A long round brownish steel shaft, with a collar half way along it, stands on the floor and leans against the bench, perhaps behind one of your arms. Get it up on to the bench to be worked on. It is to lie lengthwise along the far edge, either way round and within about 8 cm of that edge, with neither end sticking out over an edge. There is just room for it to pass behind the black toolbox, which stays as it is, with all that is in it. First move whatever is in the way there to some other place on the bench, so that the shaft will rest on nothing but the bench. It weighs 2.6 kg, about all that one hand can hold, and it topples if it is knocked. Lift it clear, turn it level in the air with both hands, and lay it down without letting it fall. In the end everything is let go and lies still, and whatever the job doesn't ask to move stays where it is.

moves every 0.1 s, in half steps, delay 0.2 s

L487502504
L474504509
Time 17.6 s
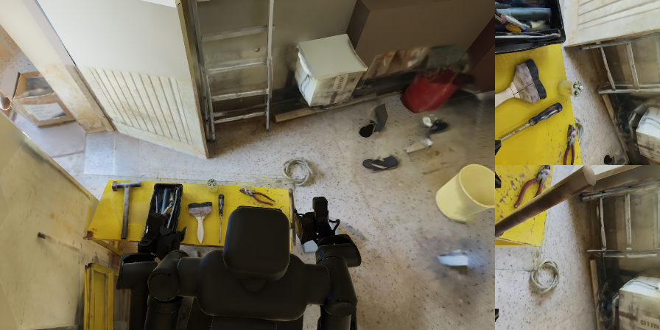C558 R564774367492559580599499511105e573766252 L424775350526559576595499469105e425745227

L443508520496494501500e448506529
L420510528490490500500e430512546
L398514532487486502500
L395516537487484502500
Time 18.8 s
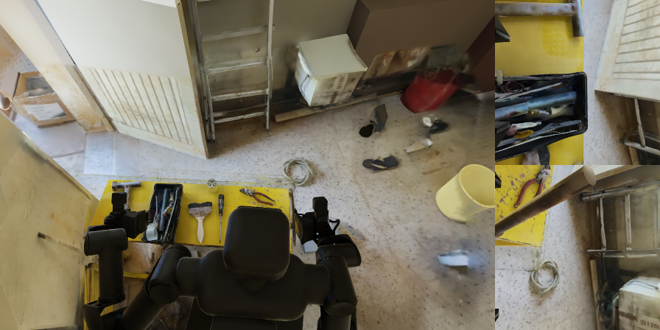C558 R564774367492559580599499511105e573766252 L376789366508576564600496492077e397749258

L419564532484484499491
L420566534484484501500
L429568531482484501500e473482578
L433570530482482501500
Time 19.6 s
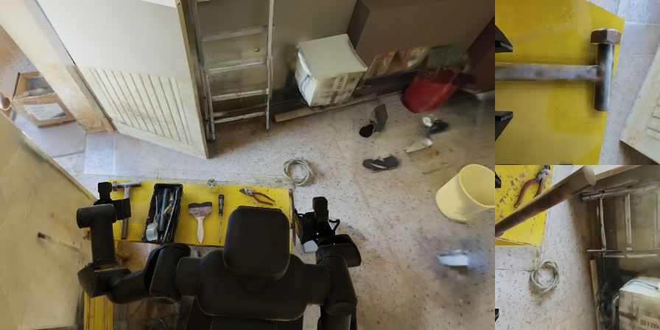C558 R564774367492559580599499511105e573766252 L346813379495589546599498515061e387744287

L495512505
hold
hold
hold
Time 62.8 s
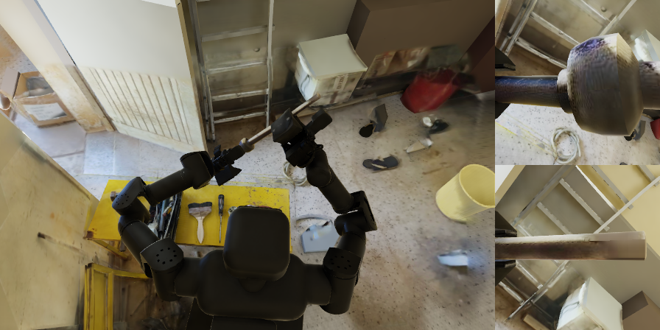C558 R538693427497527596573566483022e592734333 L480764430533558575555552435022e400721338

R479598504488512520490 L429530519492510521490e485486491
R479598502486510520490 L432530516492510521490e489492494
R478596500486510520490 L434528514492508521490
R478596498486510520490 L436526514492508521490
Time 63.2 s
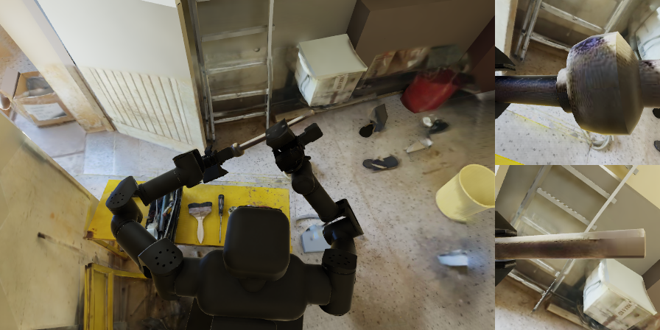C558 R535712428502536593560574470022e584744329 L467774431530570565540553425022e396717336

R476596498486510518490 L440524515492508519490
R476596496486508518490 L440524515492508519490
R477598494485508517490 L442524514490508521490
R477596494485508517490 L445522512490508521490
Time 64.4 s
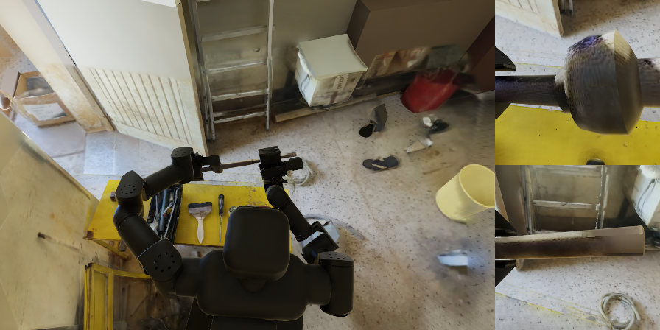C558 R523770426497568573518572433023e566760316 L436801427504595529504529404023e401714341

R478592488479500516490 L472508509484504519490
R478588490479500516490 L473506511484504519490
R476586487479500516490 L476508510485504517490
R474586485479498516490e498494510 L477508506485502517490
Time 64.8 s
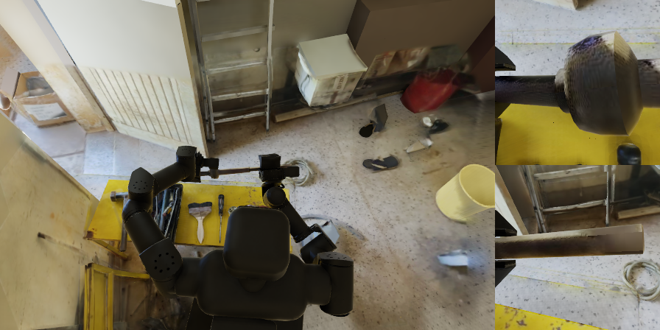C558 R520789424489578562505562422023e564760316 L429808424491599514498514401022e408715345

R474582485479496514490e506492513 L480510506487502516490
R478574488484494509490 L485516505488502512490
R476566489491494506490 L487526506492500509490
R476562487495496503490 L487534504
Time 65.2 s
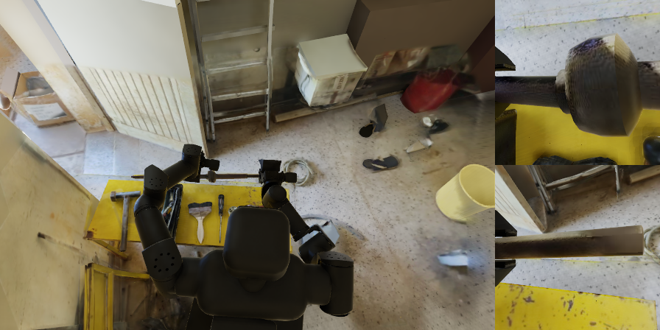C558 R517805422480585550496550413023e562760317 L425813423480598501495500400022e418718349

R478552486e505496505 L489532502
R480544486e513494508 L493526503
R487528493500494498490 L500516508
R489520496500494498490 L502508511
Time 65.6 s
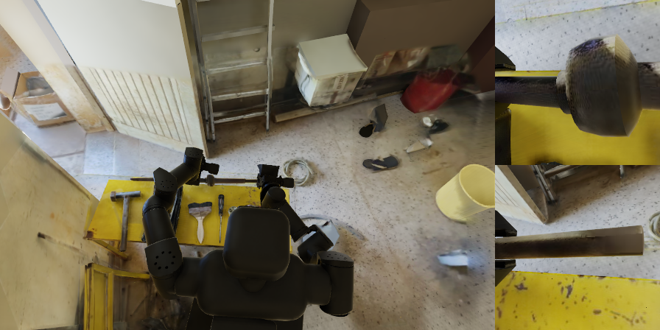C558 R515817421477586547494547412023e561759318 L422821421477597498496497400022e424723350

R489514496500494498490 L502500511
R489512494500494500490e513492508 L500498510
R489506496e515494509 L502494513
R491502496502494498490 L504490513
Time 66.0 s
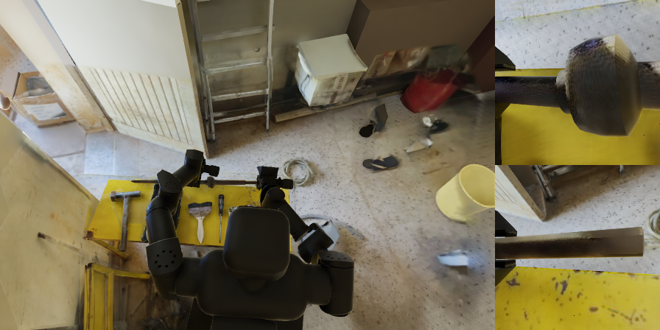C558 R515820421478586546495546411022e562758319 L422825421476597498496496400022e427726350

R489500496502494498490 L502488513
R489502494 L502488511
R489502494 L502488511
R489502494 L502488511
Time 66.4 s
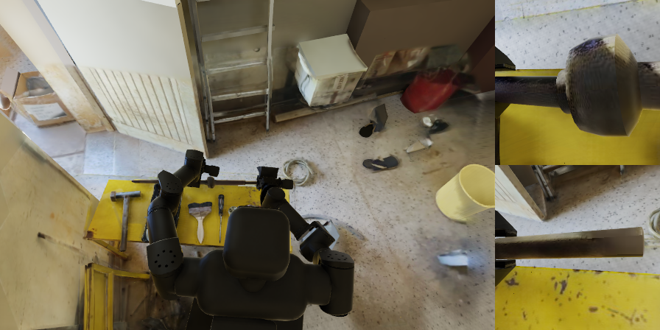C558 R515821421478586546495546411022e563758320 L422826421477597498496497400022e427727350

R489502494 L502488511
R489502496 L502488511
R491502496 L502488511
R493500497 L504488511
R493500497 L504488511
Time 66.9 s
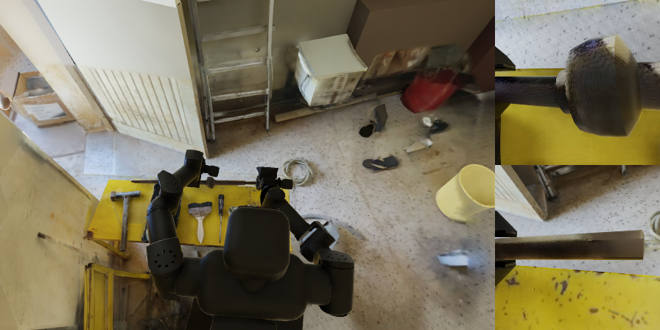C558 R515821421478586546497547412022e564758320 L422826421476597498496497400022e427726350

R493502495 L504488511
R493504493 L505492507
R494504489 L505496505
R492506486 L506496503
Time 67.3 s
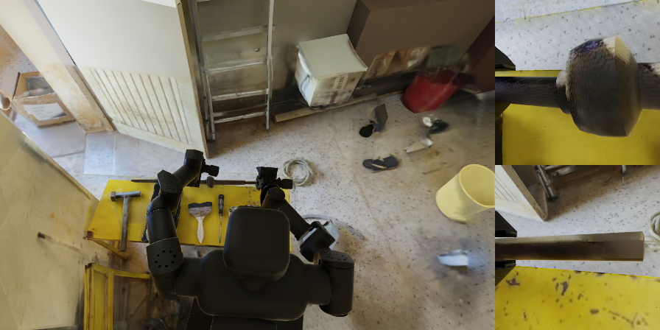C558 R515820421478586546497547412022e564758320 L422825422476597498496497400022e427726350

R492506486e517496505 L504498503
R492506488e519492510 L504496503
R495502493 L506498503
R493500493 L506498503
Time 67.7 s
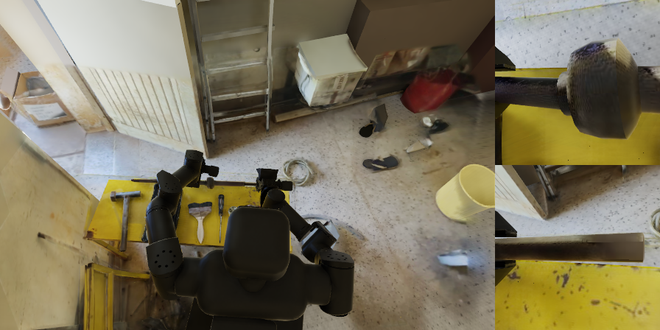C558 R514822419477586546496546412021e565758320 L422825421476597498496497400022e426726349

R494502491 L506500501
R492506488 L504502499
R492506490e511494506
R492506490e513492508 L502502500
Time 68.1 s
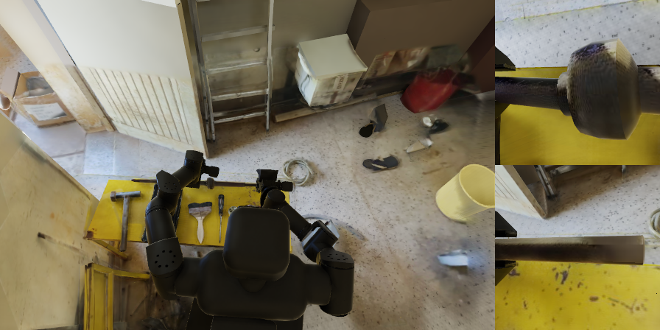C558 R515822418478586546497547412021e567757320 L422826421476597498496497400022e426726349

R493504493 L504502499
R492506490 L502502498
R492508488 L502504498
R492508488 L502504498
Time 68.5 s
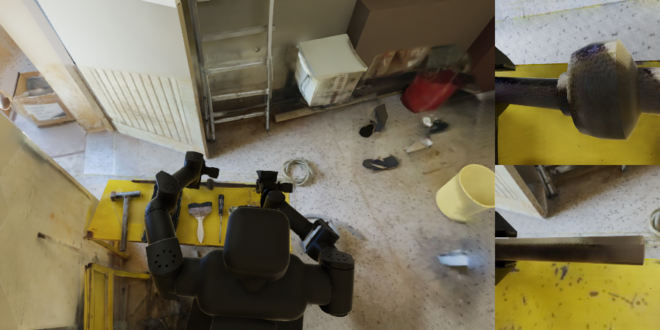C558 R515823417478586547497547412021e569757320 L422827420476597498496497400022e425726349

R492510488 L502504498
R492510488e509494504 L502504498
R492508488e511492508 L504504501
R493506493 L504504501
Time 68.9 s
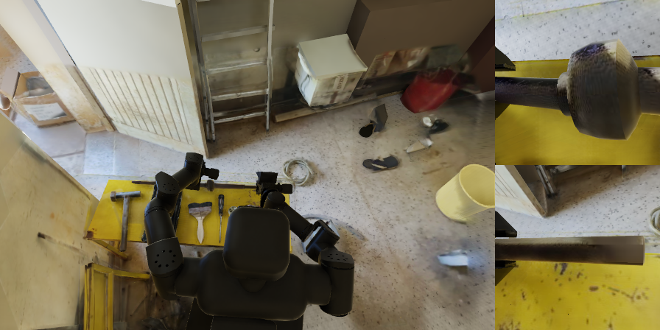C558 R514824416478586547497547412021e569757320 L422828419476597498495497400022e424727349

R491506492 L502502502
R492508490 L502502500
R492510488 L502504498
R492512488 L502506498
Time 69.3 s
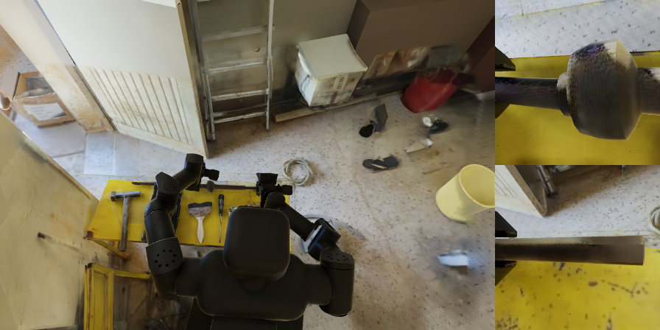C558 R515825415478586547497547412021e570756321 L422829418476597498495497400022e425727348

R492510488 L504506501
R492510490e507496505 L502504500
R492510490e507494505 L502504500
R493508493 L502504500
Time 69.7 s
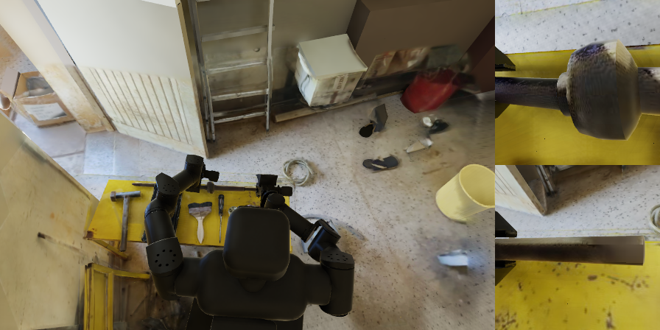C558 R514827414478586547497547412021e570757320 L422831417476597498495497400022e424728348

R494510489 L504506499
R492514486 L505508497
R493516484 L503510496
R493518482 L503512494
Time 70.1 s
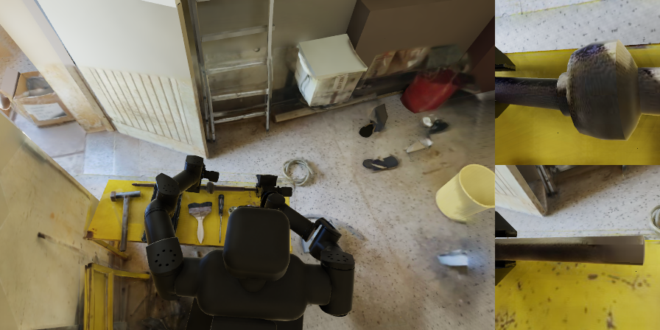C558 R514827414478585547497548412021e571756321 L422831417476597498496497400022e424728348

R494522480 L503514493
R500500500500500500490 L500500500
hold
hold
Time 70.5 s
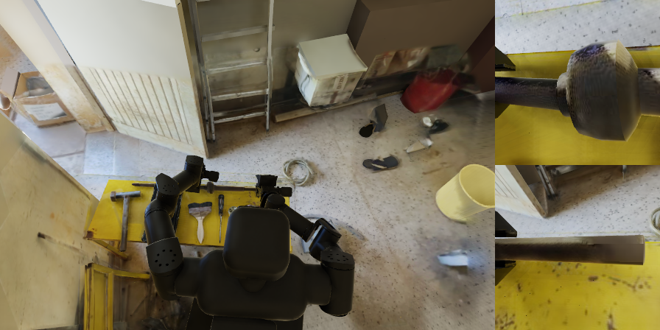C558 R514827414478585549497549413021e571756321 L421831417476597499496498400022e424728348

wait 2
R498502498
R499504496 L500498500
R499506494
R500508490 L500500500
R500508492
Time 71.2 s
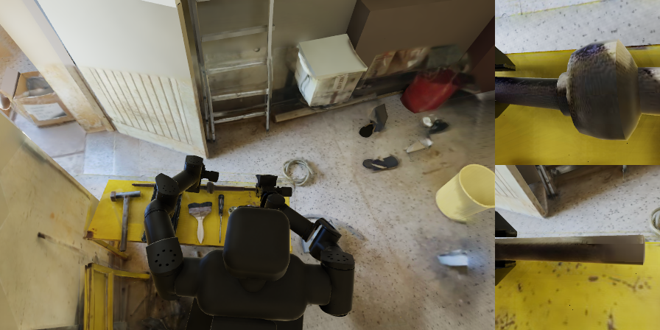C558 R514827414478585548497549413021e571756321 L421831417477597499496498400022e424728348

R500510490 L500502498
R500512488 L501504496
R500514488e507496503 L501506496
R499518486e507496503 L501508494
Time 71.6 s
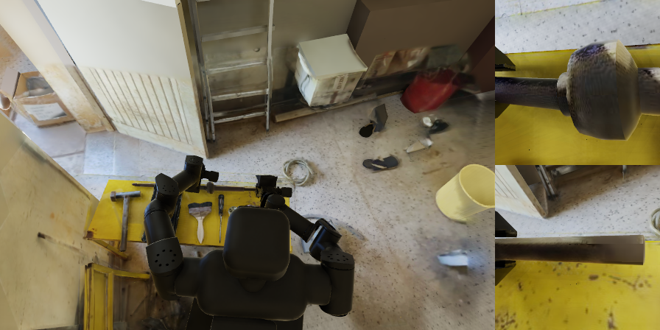C558 R514826414478584549497550413021e572756320 L421831417477597499495498400022e424728348

R499520486 L500512492
R500500500500500500490 L500500500
hold
hold
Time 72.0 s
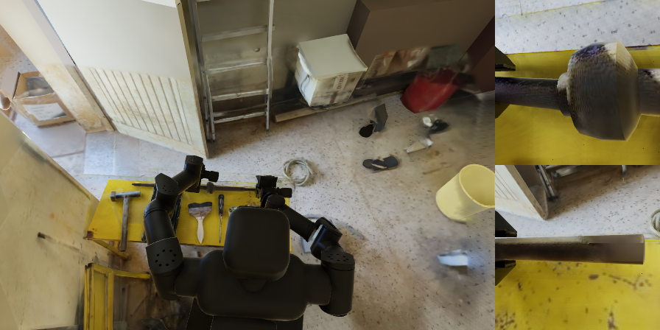C558 R514827414478584550496550414022e572755321 L421831417477597499496498400022e424728348

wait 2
R501502496 L500498500
R499506494 L500500500
R499508494 L498502498
R500510492 L498504498
R498512489 L499506496
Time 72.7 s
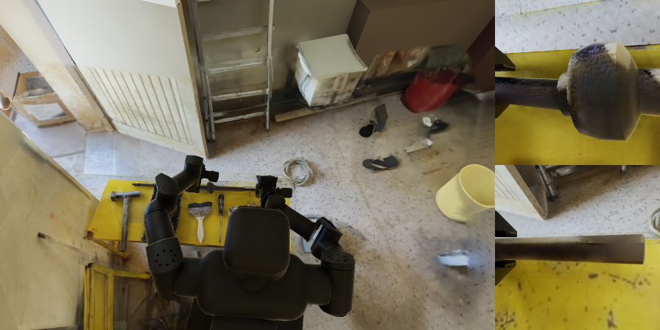C558 R514827414477584550496550414022e573755321 L422831417477597499496498400022e424728348

R498516489 L499508494
R500500500500500500490 L500500500
hold
hold
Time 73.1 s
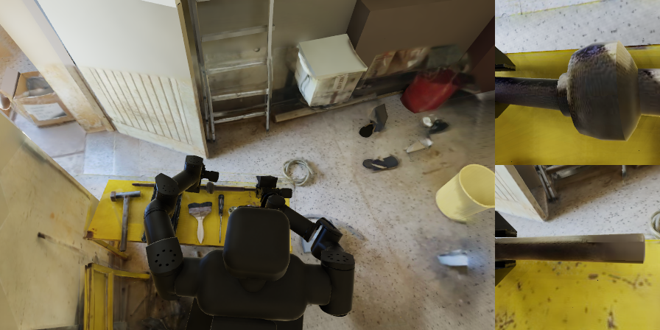C558 R514827414477583551496551414022e573756321 L422831417477597499496498400022e424728348

hold
hold
R500502500500500500505 L500500500500500500505
hold
R500500500500500500509 L500500500500500500509
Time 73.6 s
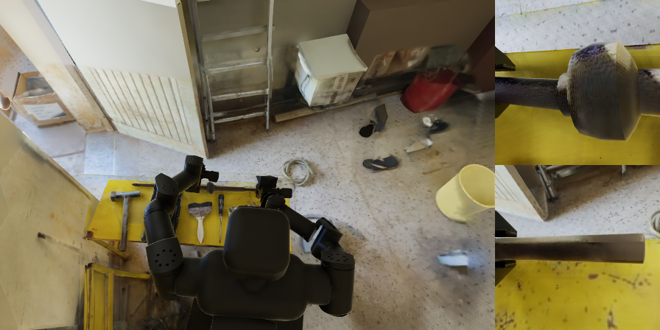C558 R514827414477583550496551414022e573756321 L422831417477597499496498400022e424728348

hold
R500500500500500500514 L500500500500500500514
hold
R502504498 L499502496
